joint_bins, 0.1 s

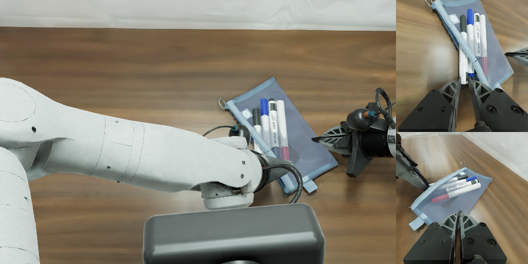R joints -99 -49 93 -93 -1 14 67, 379 -235 32, 32 63 -70, 89 -46 0, 0. L joints 17 -77 27 -101 -145 -17 47, 329 -117 15, 30 -34 -89, -4 -94 34, 16. Camera -5 27 966, 41 -3 -91, -8 -100 0

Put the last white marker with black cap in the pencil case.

128 128 128 128 128 128 128 0 128 128 128 128 128 128 128 0
